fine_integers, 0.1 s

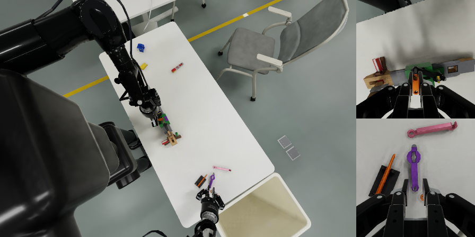R 345 -384 44, 44 31 -84, 66 -75 7, 24. L 253 61 114, -1 -17 -99, 20 97 -17, 12. Camera 280 -142 846, 11 21 -97, 89 -46 0
34488,-38395,4362,-26957,-10429,-8189,2354,25263,6078,11391,3118,31036,-2663,1249

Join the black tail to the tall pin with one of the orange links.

34489,-38394,4364,-26936,-10438,-8191,2433,25216,5982,10916,3123,31044,-2634,0
